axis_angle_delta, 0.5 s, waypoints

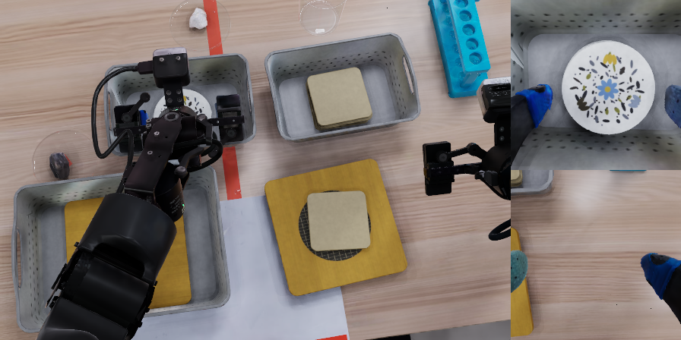R 285 -303 110, 49 -1 -87, -3 -100 0, 93. L 419 55 31, 52 -1 -85, -3 -100 -1, 94. Camera 51 5 903, 30 -4 -95, -14 -99 0

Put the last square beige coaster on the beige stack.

right position: -2.6 9.1 0.1; rotation: -0.17 -0.25 -0.95 1.8; gripper: 9.4
left position: -1.4 0.3 6.8; rotation: -0.19 -0.14 -0.97 4.4; gripper: 9.4
